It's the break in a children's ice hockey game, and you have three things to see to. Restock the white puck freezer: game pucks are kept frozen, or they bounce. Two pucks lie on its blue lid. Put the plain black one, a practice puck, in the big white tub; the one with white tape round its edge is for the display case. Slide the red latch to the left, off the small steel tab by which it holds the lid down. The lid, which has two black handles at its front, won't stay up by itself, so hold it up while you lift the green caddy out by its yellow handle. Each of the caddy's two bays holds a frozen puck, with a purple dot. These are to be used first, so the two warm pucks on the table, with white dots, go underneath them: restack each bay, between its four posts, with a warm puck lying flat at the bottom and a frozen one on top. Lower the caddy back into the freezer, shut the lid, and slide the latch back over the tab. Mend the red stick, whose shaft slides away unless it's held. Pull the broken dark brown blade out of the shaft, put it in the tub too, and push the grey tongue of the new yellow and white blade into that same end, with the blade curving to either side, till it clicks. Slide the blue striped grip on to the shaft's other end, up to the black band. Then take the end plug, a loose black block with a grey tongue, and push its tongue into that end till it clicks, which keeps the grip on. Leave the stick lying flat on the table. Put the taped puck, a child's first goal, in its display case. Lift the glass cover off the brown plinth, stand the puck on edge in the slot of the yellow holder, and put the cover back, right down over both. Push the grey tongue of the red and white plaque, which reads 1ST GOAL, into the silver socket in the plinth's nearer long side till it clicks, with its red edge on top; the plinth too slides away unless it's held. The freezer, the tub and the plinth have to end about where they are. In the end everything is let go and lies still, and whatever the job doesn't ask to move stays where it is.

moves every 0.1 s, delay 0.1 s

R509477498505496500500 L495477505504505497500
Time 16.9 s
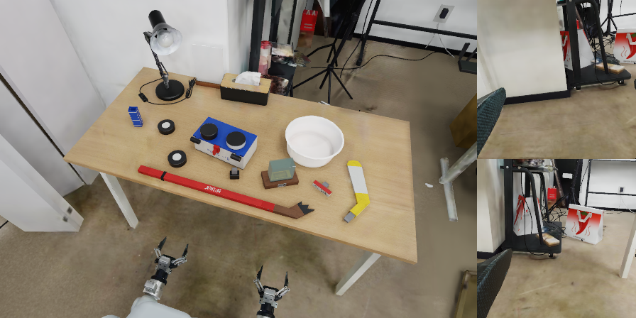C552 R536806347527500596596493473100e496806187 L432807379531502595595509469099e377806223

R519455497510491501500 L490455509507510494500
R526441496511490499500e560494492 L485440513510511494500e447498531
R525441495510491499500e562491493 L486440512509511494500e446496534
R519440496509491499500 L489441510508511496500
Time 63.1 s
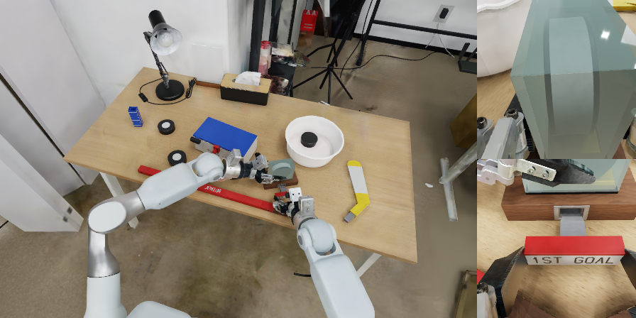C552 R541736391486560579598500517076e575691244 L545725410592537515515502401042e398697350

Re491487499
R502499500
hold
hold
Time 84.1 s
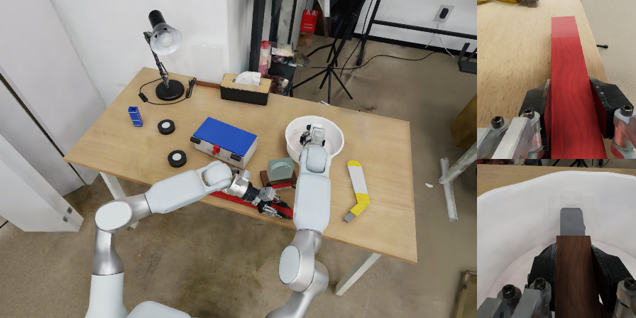C552 R575724459520550584597499477028e544696307 L548734370586542470466502406028e401702353

R499505501499500501490
R500506500 Le498506503
R501504500499500501490 Le498506503
hold
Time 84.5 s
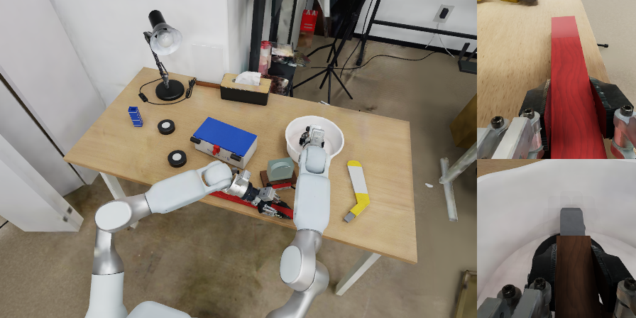C552 R575727459520552583597499477028e544697308 L548734370586542470466502406028e401703353

R500499501500500500521
R498497501500500500521
R498498501500500500519
R499498500500500500507
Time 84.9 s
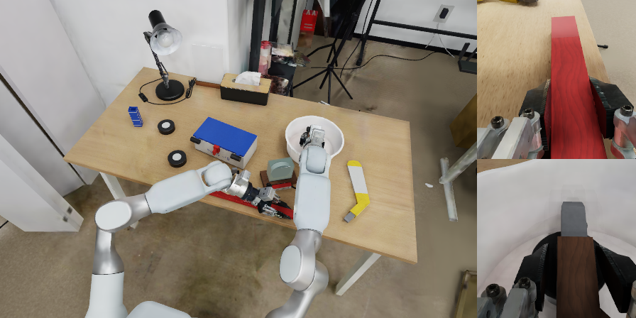C552 R575727459520552583597500477047e544698308 L548734370586541470466502406028e401703354

R499499500
R499498500
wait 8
R498478492504500499500
R496456484507500498500
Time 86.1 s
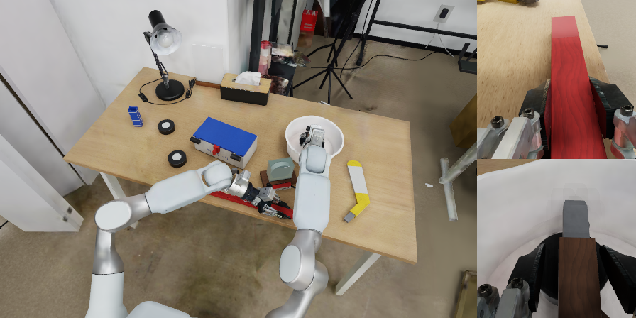C552 R575721458521549585597499477048e546693304 L548734370586542470466502406028e401704354

R498446475508499498524
R501452472507499499524
R509473469503498499517
R514488468501498499505
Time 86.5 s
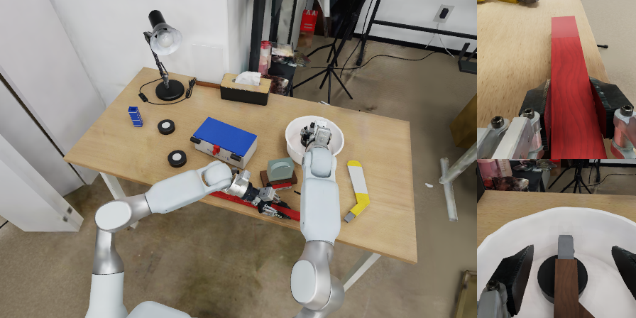C552 R575704448520541589598499478071e550686293 L548734370586542470466502406028e401704354

R519497467500498500500
R511500480
R512500480500498500500
R514503474
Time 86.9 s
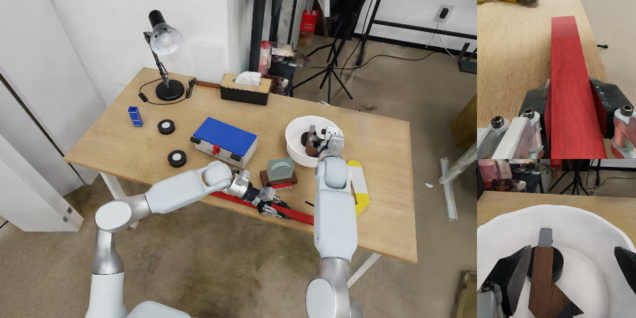C552 R580703439517542589598499481071e556682281 L548734370586542470466502406028e401704354

R524502467500498500500
R514502479e505494480
R513503479e503493481
R516503473499498500500
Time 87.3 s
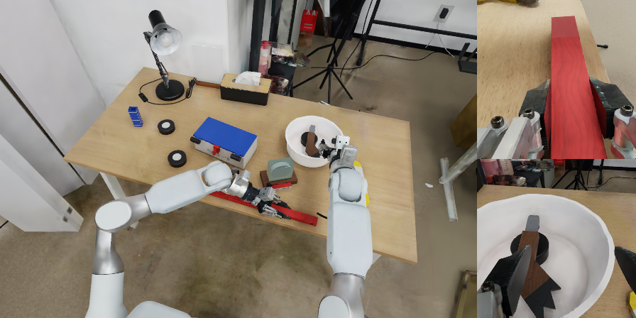C552 R587703428516541590599499483071e561681271 L548734370586542470466502406028e401704354

R521502468
R517503478500499500500
R512503479500498500500
R515503474500497500500e504498477
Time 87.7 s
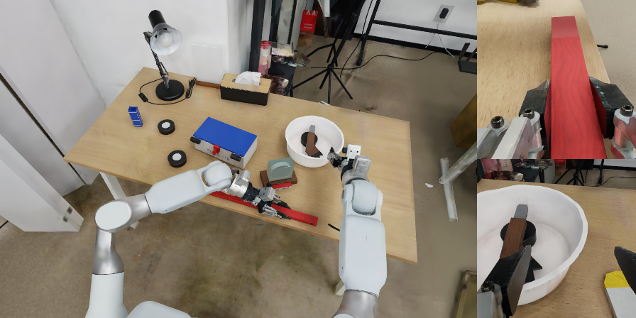C552 R592703419513541590599499486071e564681262 L548734370586542470466502406028e401704354

R523501467500498501500e505498473
R516502478
R515503478499499500500
R515504474
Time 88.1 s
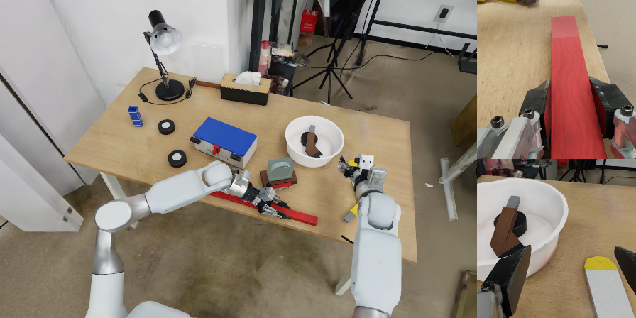C552 R598703409510542590599499489071e566681254 L548734370586542470466502406028e401704354

R523501467500498501500
R514503479
R515504479500499500500e498497486
R516506474499498500500e497496483
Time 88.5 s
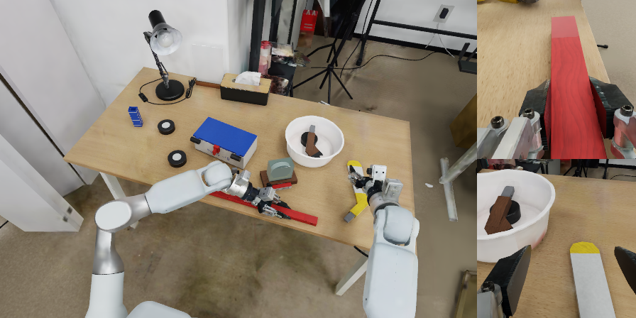C552 R605703399507542591600500492071e568683246 L548734370586542470466502406028e401704354

R523506467499498500500
R516505479
R513514483
R510524482500499500500e504506485
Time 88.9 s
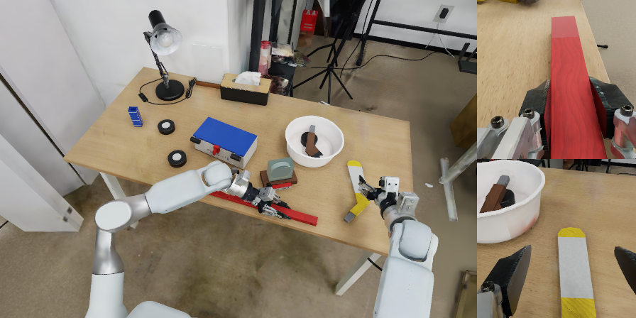C552 R611705389506542591600499494071e569683240 L548734370586542470466502406028e401704354

R513530479e505507484
R508522487
R502519495
R499519499
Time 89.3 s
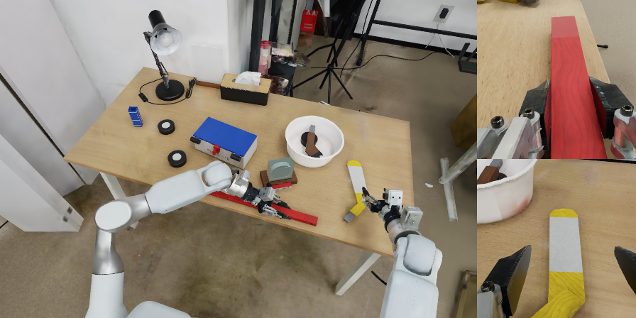C552 R614713384505542591600499495071e570685236 L548734370586542470466502406028e401704354

R501522499
R501518499
R500515500
R500514500
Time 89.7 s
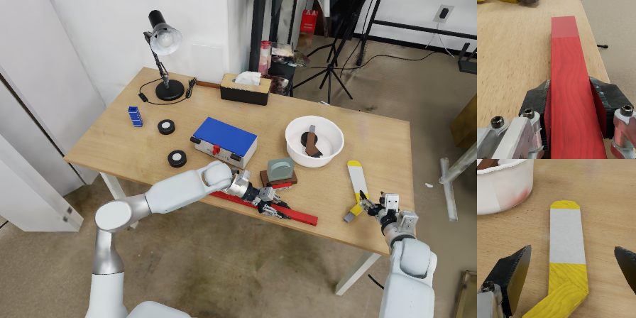C552 R614719384505542591600499495071e572687235 L548734370586542470466502406028e401704354

R500512500e500499502
R501512499e500499502
R501512499
R500511500
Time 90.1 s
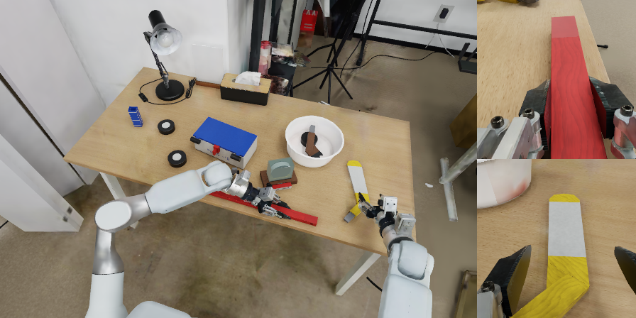C552 R615722384505542591600499494071e572687235 L548734370586542470466502406028e401704354

R500509500
R500507499
R501504499
R501503499
